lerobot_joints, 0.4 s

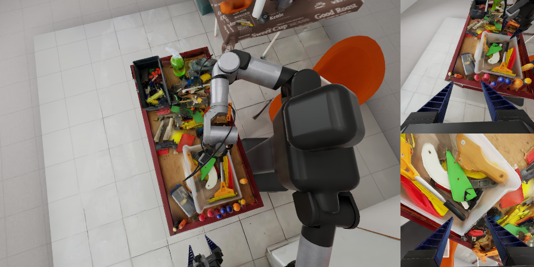R joints -91 -44 74 -110 -86 83 -55, 317 -43 107, 6 7 -100, 80 -60 1, 79. L joints -15 69 20 -86 107 90 150, 397 354 220, 35 -66 -66, -88 -47 0, 70. Camera 388 120 1060, -1 -25 -97, -100 3 1
{"right_j1.pos": -91.2, "right_j2.pos": -43.6, "right_j3.pos": 73.9, "right_j4.pos": -109.8, "right_j5.pos": -85.6, "right_j6.pos": 83.4, "right_j7.pos": -55.3, "right_grip.pos": 77, "left_j1.pos": -15.3, "left_j2.pos": 69.2, "left_j3.pos": 20.3, "left_j4.pos": -85.5, "left_j5.pos": 107.3, "left_j6.pos": 89.7, "left_j7.pos": 149.9, "left_grip.pos": 68}

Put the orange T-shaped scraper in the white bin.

{"right_j1.pos": -81.6, "right_j2.pos": -65.1, "right_j3.pos": 67.5, "right_j4.pos": -126.6, "right_j5.pos": -87.9, "right_j6.pos": 83.9, "right_j7.pos": -33.7, "right_grip.pos": 62, "left_j1.pos": -15.3, "left_j2.pos": 69.2, "left_j3.pos": 20.3, "left_j4.pos": -85.5, "left_j5.pos": 107.3, "left_j6.pos": 89.7, "left_j7.pos": 149.9, "left_grip.pos": 69}
